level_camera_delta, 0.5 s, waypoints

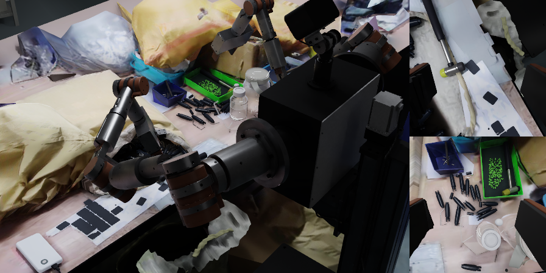R 72 1102 2016, -30 86 41, 80 0 60, 72. L -153 1205 1534, 37 93 10, 25 0 -97, 72. Base. Head 0 43. Camera 1385, 0 60 80, 100 0 0

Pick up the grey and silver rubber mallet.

R500500500500500500500 L500500500500500500499 B521500502
